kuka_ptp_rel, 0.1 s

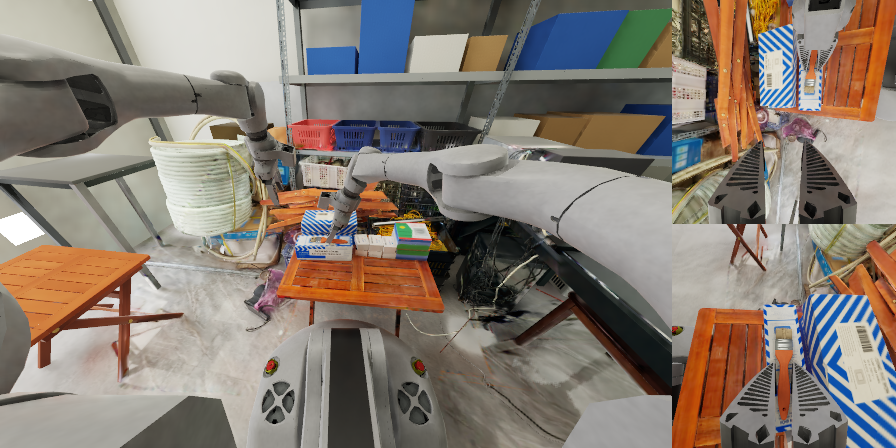R joints 19 -2 -105 -39 43 -33 54, 527 59 103, 18 32 -93, 98 -13 14, 28. L joints -43 40 112 -77 -18 32 -67, 559 252 286, 36 1 -93, -93 2 -36, 70. Base. Camera -123 27 600, 83 0 -55, 0 -100 0

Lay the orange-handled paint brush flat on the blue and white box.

R: PTP_REL {A1 0.38, A2 -0.57, A3 0.04, A4 -1.40, A5 0.01, A6 -0.38, A7 0.00}
R: GRIP(29.2)
L: GRIP(70.0)
